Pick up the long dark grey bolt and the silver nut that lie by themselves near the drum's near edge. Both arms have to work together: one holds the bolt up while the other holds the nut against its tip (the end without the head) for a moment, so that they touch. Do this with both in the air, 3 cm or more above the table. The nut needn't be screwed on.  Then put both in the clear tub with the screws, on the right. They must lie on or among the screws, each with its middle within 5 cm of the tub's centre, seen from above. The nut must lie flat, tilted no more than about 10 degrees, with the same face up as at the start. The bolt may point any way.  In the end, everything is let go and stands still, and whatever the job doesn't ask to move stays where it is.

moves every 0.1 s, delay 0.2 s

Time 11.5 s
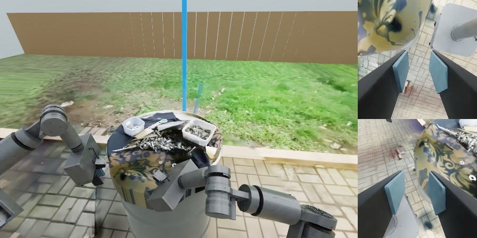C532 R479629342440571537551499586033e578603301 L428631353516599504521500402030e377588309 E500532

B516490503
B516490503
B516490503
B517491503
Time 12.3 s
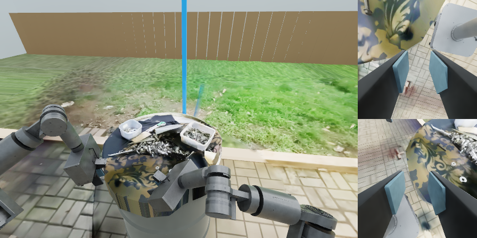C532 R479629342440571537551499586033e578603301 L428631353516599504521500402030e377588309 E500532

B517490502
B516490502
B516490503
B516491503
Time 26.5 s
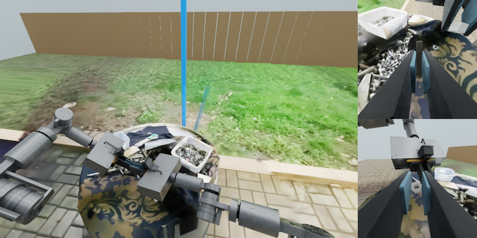C532 R461619358410513541541499591014e579612294 L456629370579561496495500400007e391590311 E500532

R559498505494516491490e538501503 L546497529501479499494
R560500506494515490490 L548499526500479498494
R559500505493515491490 L550500525500479498494
R559501506492515492490 L551501523501480498494
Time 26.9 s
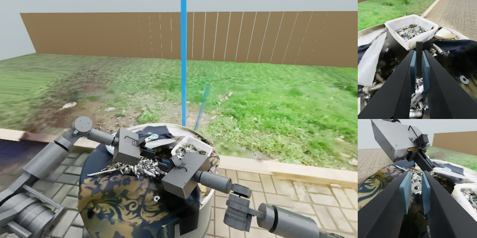C532 R487619361425531559562499579014e595617292 L475628384577559524529500404007e401599308 E500532

R559501506492515492490 L551502522501480498494
R558501506491515492490e512498501 L547503518501482499494
R558501506491515493490e509498501 L540504515501484499494
R551500505492514495490 L530503510500488499494e523490500
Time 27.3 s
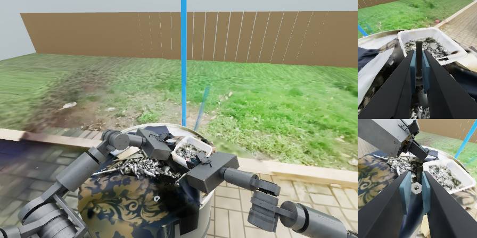C532 R513620363446548569579499562014e604615292 L496628396567557549559501419007e418602305 E500532

R545501506493512496490 L522504505500492500494e511488504
R534501504494509497490 L510502504501497501494
R526501503495507498490
R513500502498503499490
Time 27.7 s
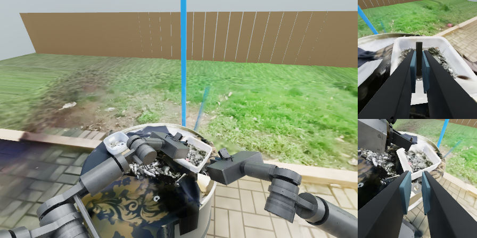C532 R535621365465560572589498545014e608614294 L507630400558556559571500430007e429599305 E500532

R503499501 Le495498503
Le495498503
hold
hold
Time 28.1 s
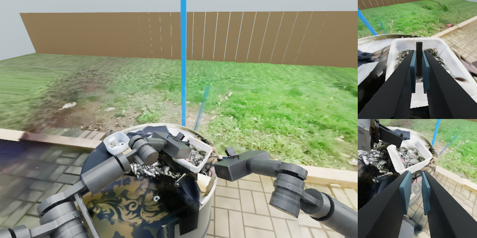C532 R540621366469563571591499541014e609612294 L509629399559555559571500429007e429598305 E500532

hold
hold
L501508501
L502516503500499499494
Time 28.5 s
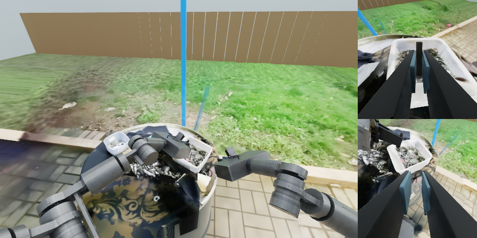C532 R540621366469563571591499541014e610612294 L509629400559555559571500429007e429598305 E500532

L501520502
L501522500e496497504
L501516500e494494506
L498510501
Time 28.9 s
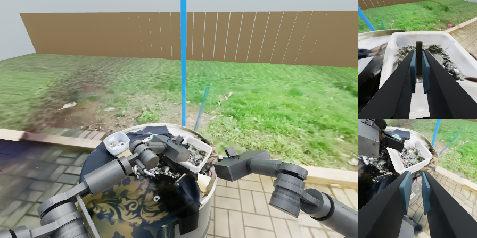C532 R540621366469563571591499541014e610612294 L509636401559555560572499430007e429599305 E500532

L499504501500500500518
L500501500499500500518
L500500500500500500509
hold
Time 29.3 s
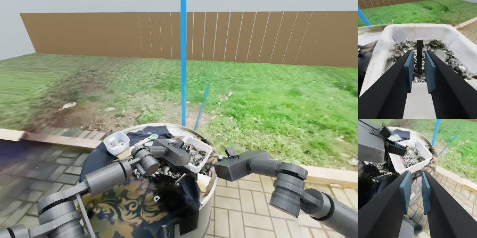C532 R540621366469563571591499541014e610612294 L509640401559555560572499430019e428598306 E500532

Le497497503
Le497497503
hold
R494500508 L498492497
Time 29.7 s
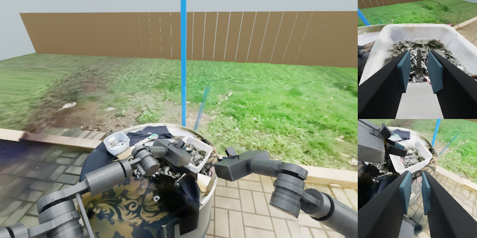C532 R541621366469563571591499541014e609612294 L510640400559555559571499430024e428597307 E500532

R489500516 L495484495
R482501527 L487475490
R476502535 L479469484
R473507541 L471469478497502502500
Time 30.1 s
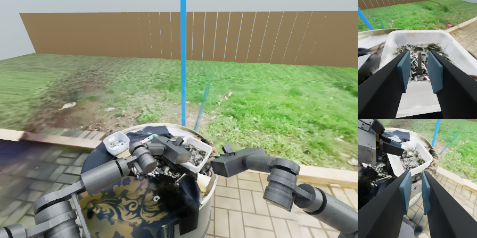C532 R537621371469563571591499540014e606610297 L507634399559555560571500430024e423598307 E500532

R472511545 L463471474495503505500
R477515538500501501490e467491506 L459477473495504506500
R481517533e469494503 L458481471494504506500
R486517522 L459487474495503506500e469495501
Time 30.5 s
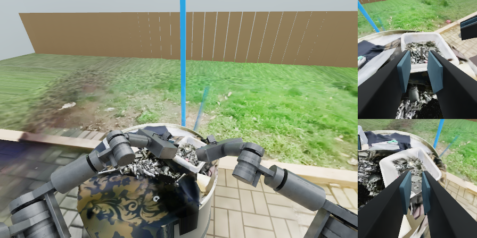C532 R526625389469563571591499541014e596604302 L493621389558561555569499428024e408600309 E500532

R492514515 L463492477496503506500e475497499
R496507507 L474495481496502504500
L480497486497501503500
L490499492
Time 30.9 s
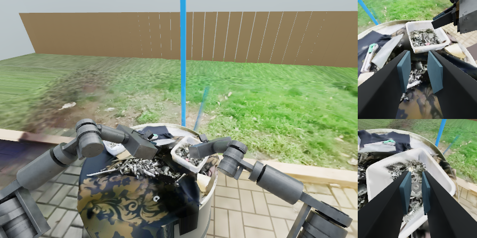C532 R521631398469563571592500540014e587602303 L477616379554569548566500425024e395597309 E500532

L498502498
L501503498
L501502498
L502502498
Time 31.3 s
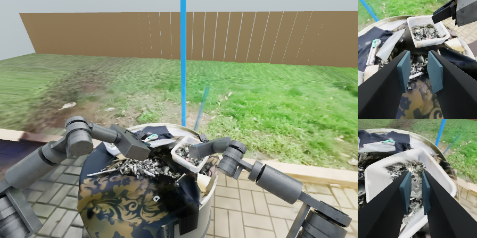C532 R521631399469563572592500540014e587602303 L472615377553571546565501424024e391596309 E500532

L502503498
L501502499
hold
hold
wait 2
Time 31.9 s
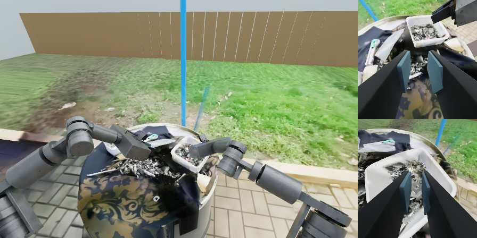C532 R521631399469563572592500540014e587602303 L473615376553571546565500424024e391596309 E500532

R499506502499499500490
R497513504
R498515504
R499516503500500499490
R499517502
R499516501
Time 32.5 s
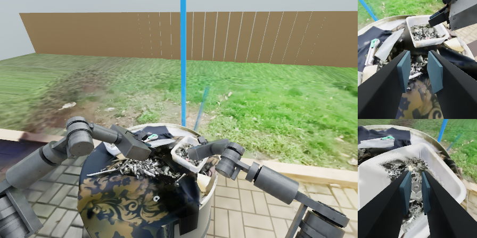C532 R520636400468563571591500541014e585603302 L473615376553571546565500424024e391596309 E500532

R500511500
R501506500
R500502500500500500514
R500501500500500500514
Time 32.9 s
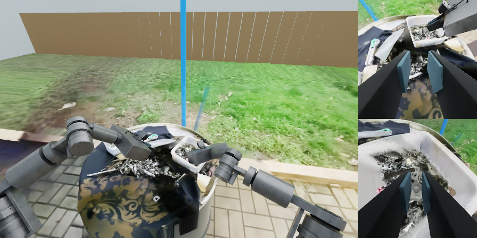C532 R520642400469563571591499541014e584604301 L473615376553571546565500424024e391596309 E500532

R500500500500500500507
hold
hold
hold
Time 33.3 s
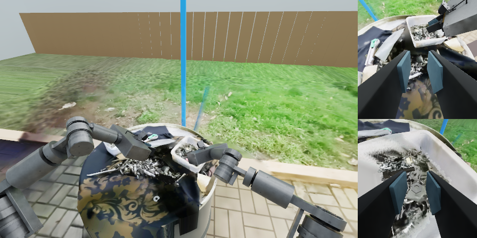C532 R520642400469563571591499541027e584604301 L473615376553571546565500424024e391596309 E500532

R500494498
R501488498
R504477493
R506469488
R509467480
R513466473
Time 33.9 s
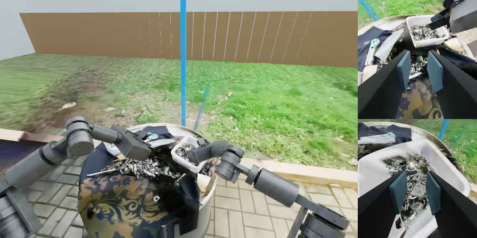C532 R520635397468563570591499542027e587604302 L473615376553571546565500424024e391596309 E500532

R515470469500499500510
R516475465500499500510
R515482466500500500508
R514487470500500500505e507514490
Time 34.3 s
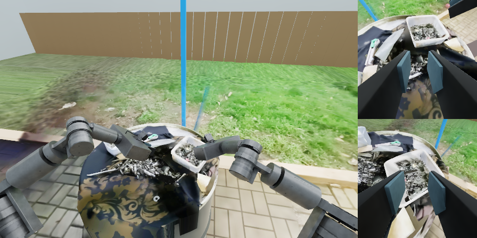C532 R526621385468564570591499542035e594605302 L473615376553571546565500424024e391596309 E500532

R512491477500500501505e503513490
R508494482
R504497491
hold
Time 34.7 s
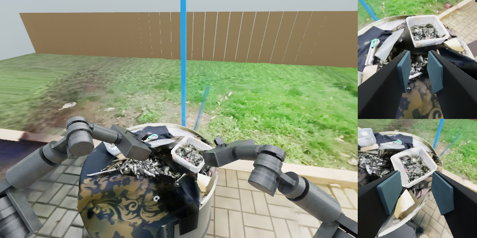C532 R532616373468564570591499542044e598609299 L473615376553571546565500424024e391596309 E500532

hold
hold
hold
hold
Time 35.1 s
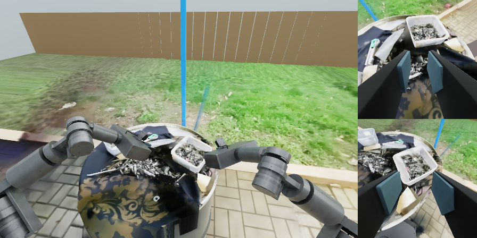C532 R532616372468564570591500542044e598610298 L473615376553571546565500424024e391596309 E500532

hold
hold
hold
hold
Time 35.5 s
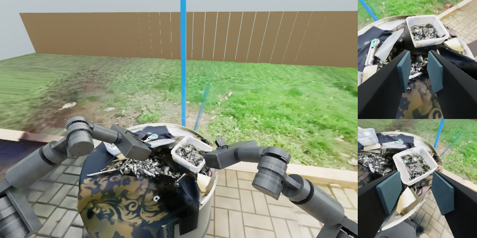C532 R532616372468564570591500542044e598610298 L473615376553571546565500424024e391596309 E500532

hold
hold
hold
hold
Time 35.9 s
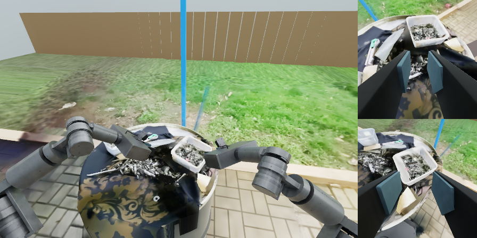C532 R532616372468564570591500542044e598610298 L473615376553571546565500424024e391596309 E500532

done
